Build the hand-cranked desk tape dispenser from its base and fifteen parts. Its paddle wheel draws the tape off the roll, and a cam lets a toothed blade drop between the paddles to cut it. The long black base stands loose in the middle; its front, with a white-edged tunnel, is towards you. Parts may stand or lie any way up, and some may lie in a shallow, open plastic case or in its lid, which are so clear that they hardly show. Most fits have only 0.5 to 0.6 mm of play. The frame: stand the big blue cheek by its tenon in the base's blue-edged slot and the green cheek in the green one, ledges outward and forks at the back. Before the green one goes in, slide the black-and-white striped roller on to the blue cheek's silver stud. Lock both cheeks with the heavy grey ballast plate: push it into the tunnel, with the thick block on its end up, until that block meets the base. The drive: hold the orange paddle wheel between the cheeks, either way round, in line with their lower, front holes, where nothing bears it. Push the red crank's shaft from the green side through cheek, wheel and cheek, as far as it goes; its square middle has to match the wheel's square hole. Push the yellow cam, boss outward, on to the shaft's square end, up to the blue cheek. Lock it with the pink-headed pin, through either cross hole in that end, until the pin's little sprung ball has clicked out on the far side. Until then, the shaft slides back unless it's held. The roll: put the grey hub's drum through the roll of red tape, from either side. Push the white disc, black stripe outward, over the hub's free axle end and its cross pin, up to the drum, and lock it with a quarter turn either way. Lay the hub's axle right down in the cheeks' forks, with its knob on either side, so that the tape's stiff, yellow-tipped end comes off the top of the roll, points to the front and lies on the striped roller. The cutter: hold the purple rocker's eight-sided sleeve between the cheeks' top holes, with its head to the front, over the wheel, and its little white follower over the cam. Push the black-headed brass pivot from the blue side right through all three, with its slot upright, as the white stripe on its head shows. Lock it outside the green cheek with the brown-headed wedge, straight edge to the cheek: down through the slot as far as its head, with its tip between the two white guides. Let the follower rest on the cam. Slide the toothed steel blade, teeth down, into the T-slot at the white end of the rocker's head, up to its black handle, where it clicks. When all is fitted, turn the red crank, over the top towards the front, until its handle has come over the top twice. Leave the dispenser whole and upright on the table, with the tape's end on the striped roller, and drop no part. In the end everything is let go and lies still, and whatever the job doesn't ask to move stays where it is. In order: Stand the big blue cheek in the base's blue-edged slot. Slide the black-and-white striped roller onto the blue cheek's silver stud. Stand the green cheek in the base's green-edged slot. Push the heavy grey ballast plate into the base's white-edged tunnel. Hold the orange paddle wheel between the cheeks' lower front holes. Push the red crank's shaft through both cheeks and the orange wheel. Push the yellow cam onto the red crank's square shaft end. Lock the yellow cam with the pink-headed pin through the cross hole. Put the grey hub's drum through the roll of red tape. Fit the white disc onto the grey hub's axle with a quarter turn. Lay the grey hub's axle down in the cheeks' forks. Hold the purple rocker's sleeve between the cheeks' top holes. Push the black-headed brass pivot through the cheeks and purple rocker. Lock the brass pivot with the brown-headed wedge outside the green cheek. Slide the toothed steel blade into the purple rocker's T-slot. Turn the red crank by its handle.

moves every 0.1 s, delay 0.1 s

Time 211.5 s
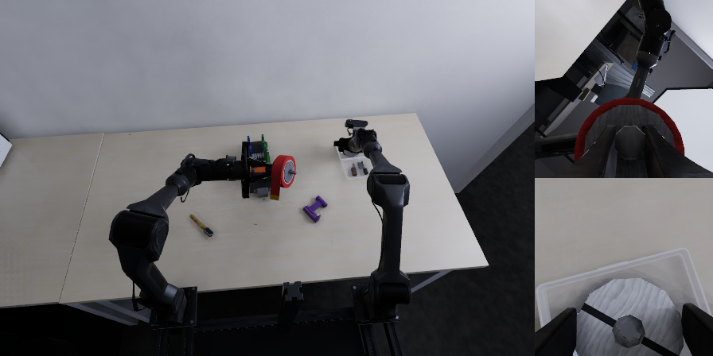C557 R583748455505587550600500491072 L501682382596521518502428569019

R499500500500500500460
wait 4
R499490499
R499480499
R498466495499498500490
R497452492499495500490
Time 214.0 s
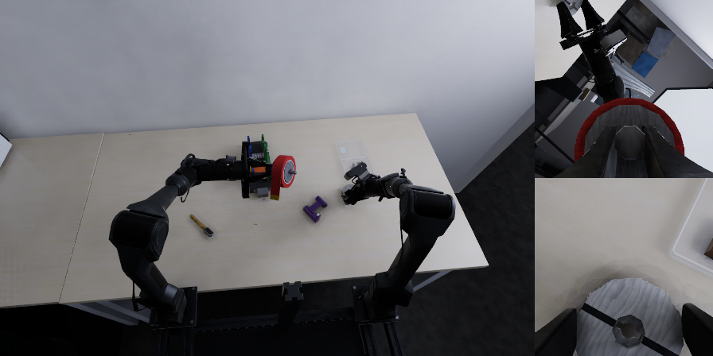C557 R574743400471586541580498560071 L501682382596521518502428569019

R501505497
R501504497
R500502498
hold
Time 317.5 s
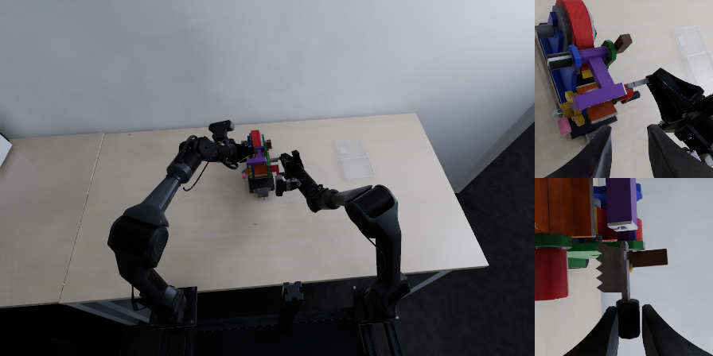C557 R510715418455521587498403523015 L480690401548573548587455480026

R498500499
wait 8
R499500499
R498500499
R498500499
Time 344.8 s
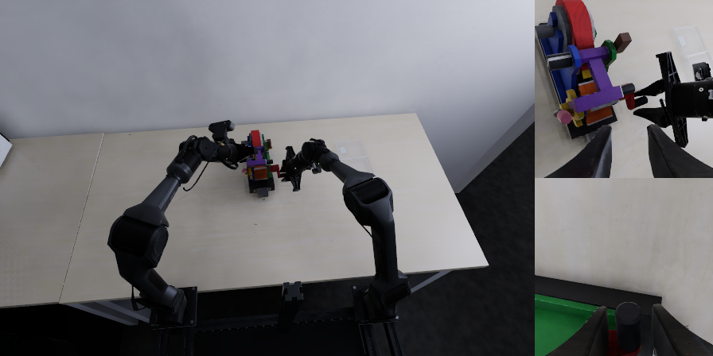C557 R511735410462591518515525405029 L480690401548573548587455480026

hold
hold
hold
R503492498
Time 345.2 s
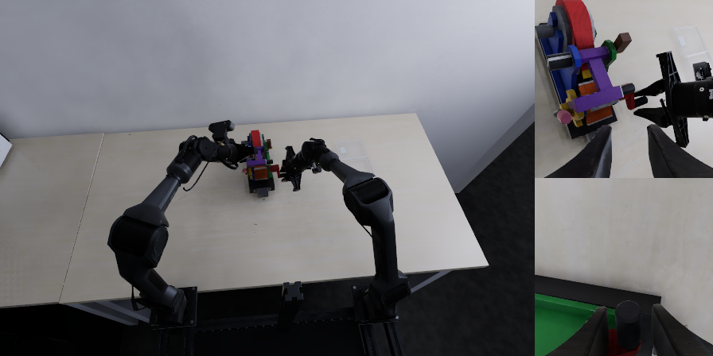C557 R511735410463591518516525405029 L480690401548573548587455480026

R507484496
R513473493
R519464491
R533464482
R545466475
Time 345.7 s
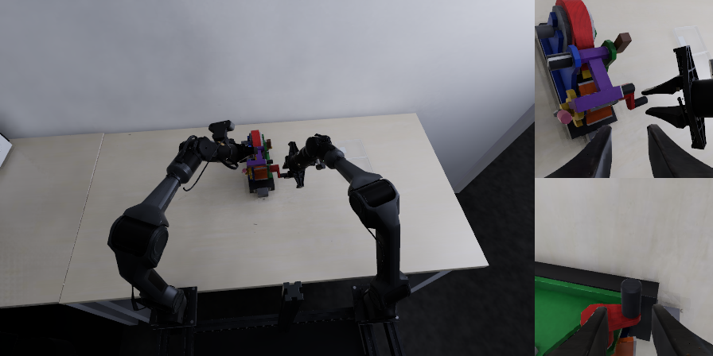C557 R515724408462591519516527405029 L480690401548573548587455480026

R547474471
R544480471
R526489480
R512495488
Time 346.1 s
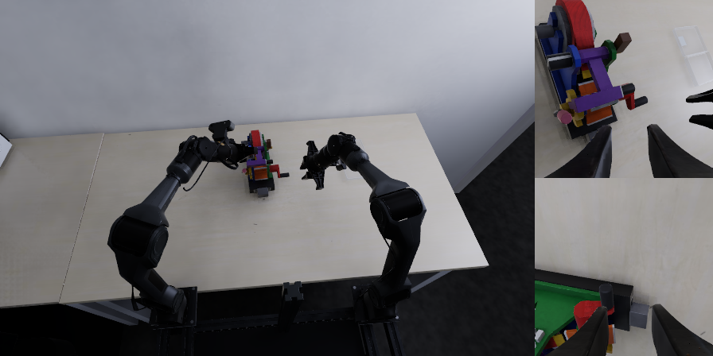C557 R530716400463591519516526405029 L480690401548573548587455480026

R503499495
R500500496
R500500497
R500500497
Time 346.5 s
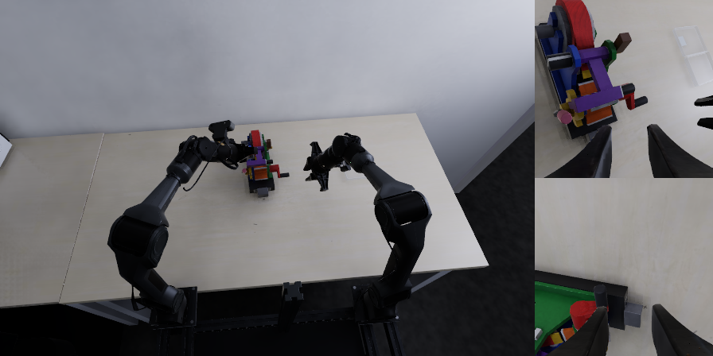C557 R531716399463591518517526405029 L480690401548573548587455480026

hold
hold
hold
hold
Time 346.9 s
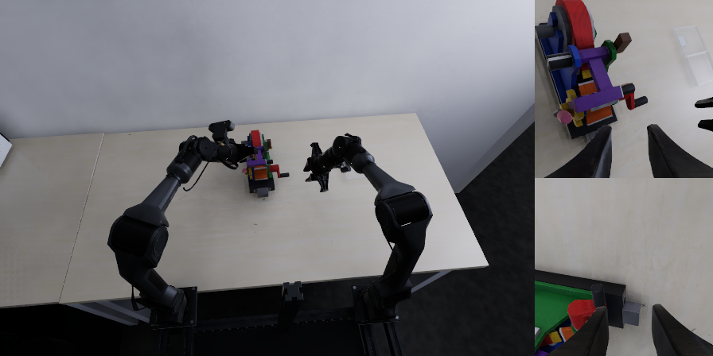C557 R531716399462591518516526405029 L480690401548573548587455480026

hold
hold
hold
hold
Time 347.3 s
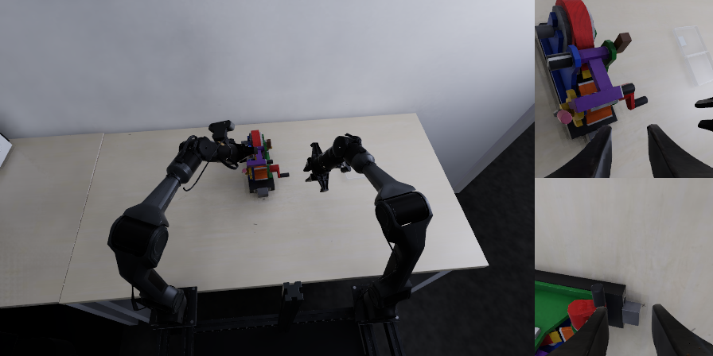C557 R531716399462591518516526405029 L480690401548573548587455480026

hold
hold
hold
hold
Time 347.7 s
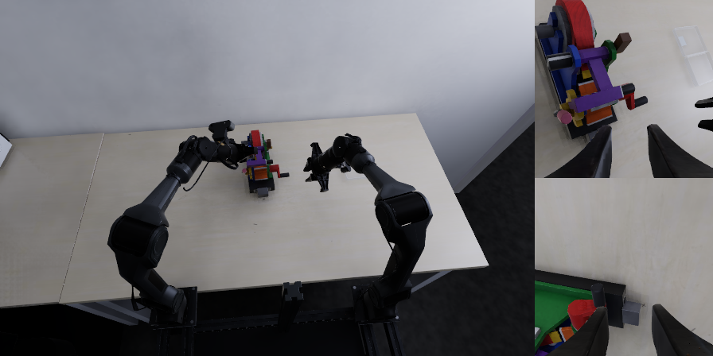C557 R531716399462591518516526405029 L480690401548573548587455480026

hold
hold
hold
hold
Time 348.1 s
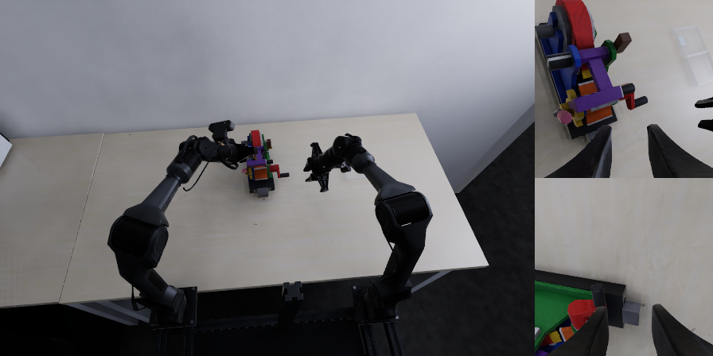C557 R531716399462591518516526405029 L480690401548573548587455480026

done
